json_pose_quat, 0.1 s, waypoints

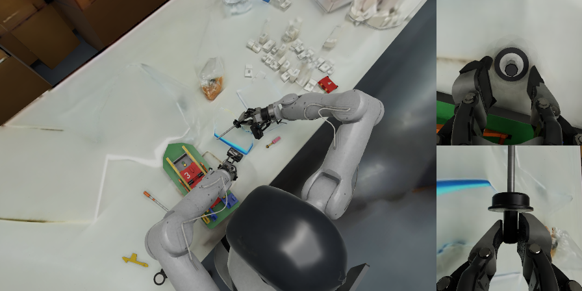R 432 -357 150, 60 63 -50, 70 -10 71, 16. L 317 -168 51, 7 -49 -87, -99 -14 0, 37. Camera 209 44 1186, 20 -22 -95, -74 -68 0
{"right": {"position": [0.432, -0.357, 0.150], "rotation": [0.035, 0.550, 0.668, 0.499], "gripper": 0.016}, "left": {"position": [0.317, -0.168, 0.051], "rotation": [0.167, 0.729, -0.634, 0.196], "gripper": 0.037}}

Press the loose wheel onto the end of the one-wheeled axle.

{"right": {"position": [0.432, -0.358, 0.150], "rotation": [0.036, 0.550, 0.669, 0.499], "gripper": 0.000}, "left": {"position": [0.316, -0.172, 0.041], "rotation": [0.168, 0.729, -0.633, 0.196], "gripper": 0.038}}
